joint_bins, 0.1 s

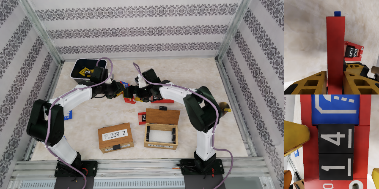R joints 34 110 73 -13 -37 36, 345 40 108, 11 78 -61, 26 -62 -74, 90. L joints -21 96 65 -20 25 -50, 379 87 124, 39 -59 -71, 20 -70 68, 16. Camera -167 -41 893, 56 2 -83, -1 -100 -3

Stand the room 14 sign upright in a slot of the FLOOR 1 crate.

128 128 128 128 128 128 249 128 128 128 128 128 128 15
